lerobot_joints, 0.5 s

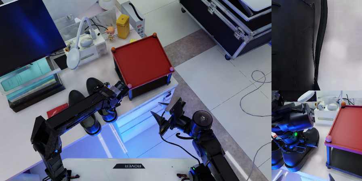R joints 17 44 30 1 -35 -1, 246 -118 240, 59 77 -22, 78 -62 -10, 48. L joints -40 110 84 -54 -20 -66, 337 92 75, 32 15 -93, 47 -88 2, 6. Camera -13 -40 908, 46 1 -89, 0 -100 -1
{"right_j1.pos": 16.9, "right_j2.pos": 44.0, "right_j3.pos": 30.2, "right_j4.pos": 0.8, "right_j5.pos": -34.6, "right_j6.pos": -0.9, "right_grip.pos": 54, "left_j1.pos": -39.8, "left_j2.pos": 109.5, "left_j3.pos": 84.1, "left_j4.pos": -54.2, "left_j5.pos": -20.5, "left_j6.pos": -66.3, "left_grip.pos": 7}

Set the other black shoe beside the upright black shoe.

{"right_j1.pos": 16.9, "right_j2.pos": 44.0, "right_j3.pos": 30.2, "right_j4.pos": 0.8, "right_j5.pos": -34.6, "right_j6.pos": -0.9, "right_grip.pos": 53, "left_j1.pos": -39.6, "left_j2.pos": 110.8, "left_j3.pos": 82.2, "left_j4.pos": -55.3, "left_j5.pos": -21.8, "left_j6.pos": -66.0, "left_grip.pos": 0}
